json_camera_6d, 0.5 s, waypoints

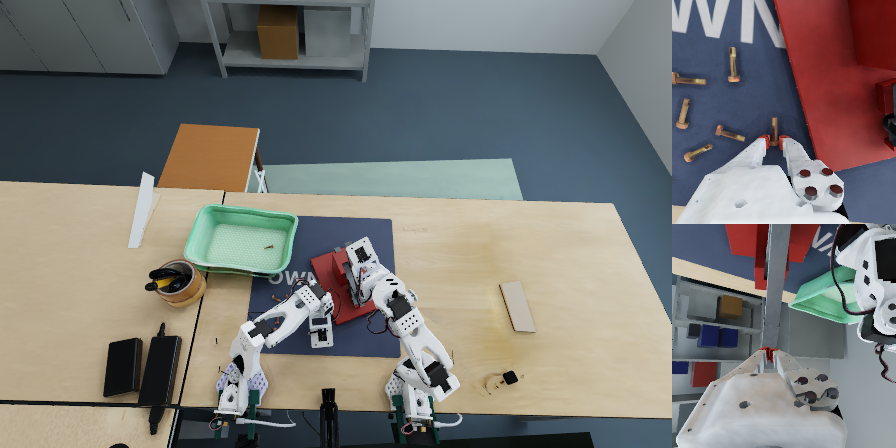R 34 91 733, -44 -35 82, -85 45 -27, 0. L -35 223 866, -2 51 86, 99 -8 7, 9. Camera 871, 2 -52 -85
{"right": {"position": [0.034, 0.091, 0.733], "rotation": [0.277, 0.822, 0.498, -0.852, 0.449, -0.268], "gripper": 0.000}, "left": {"position": [-0.035, 0.223, 0.866], "rotation": [-0.101, -0.858, 0.503, 0.995, -0.077, 0.068], "gripper": 0.009}}

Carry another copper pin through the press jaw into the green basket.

{"right": {"position": [0.034, 0.091, 0.733], "rotation": [0.277, 0.822, 0.498, -0.852, 0.449, -0.268], "gripper": 0.000}, "left": {"position": [-0.034, 0.216, 0.854], "rotation": [-0.102, -0.850, 0.517, 0.994, -0.066, 0.089], "gripper": 0.000}}
